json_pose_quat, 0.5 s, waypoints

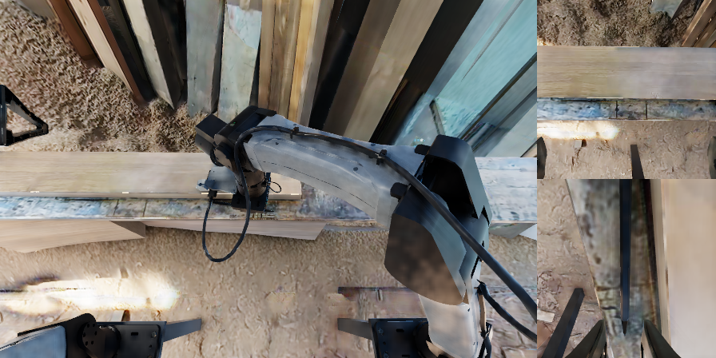R 276 28 53, 2 0 -100, 99 -16 2, 23. L 277 355 314, 49 -1 -87, 0 -100 1, 98. Camera 62 -2 562, 47 -1 -88, -1 -100 0
{"right": {"position": [0.276, 0.028, 0.053], "rotation": [0.007, 0.762, 0.647, 0.004], "gripper": 0.023}, "left": {"position": [0.277, 0.355, 0.314], "rotation": [0.003, 0.968, 0.000, 0.253], "gripper": 0.098}}

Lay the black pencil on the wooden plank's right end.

{"right": {"position": [0.273, 0.024, 0.015], "rotation": [0.016, 0.759, 0.650, 0.008], "gripper": 0.022}}
